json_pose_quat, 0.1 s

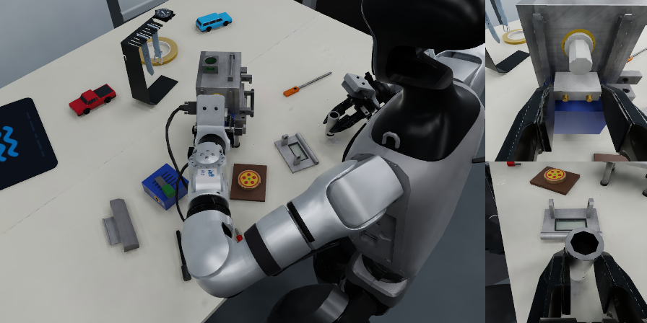R 179 -150 55, 39 77 -51, 89 -45 0, 22. L 334 43 124, 60 -75 -28, -78 -63 1, 40. Camera -78 437 711, 40 -46 -79, -75 -66 0
{"right": {"position": [0.179, -0.150, 0.055], "rotation": [0.260, -0.741, -0.455, -0.419], "gripper": 0.022}, "left": {"position": [0.334, 0.043, 0.124], "rotation": [0.261, 0.723, -0.342, 0.541], "gripper": 0.040}}

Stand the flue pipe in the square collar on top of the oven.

{"right": {"position": [0.183, -0.148, 0.059], "rotation": [0.262, -0.739, -0.450, -0.428], "gripper": 0.000}, "left": {"rotation": [0.261, 0.722, -0.341, 0.542], "gripper": 0.000}}
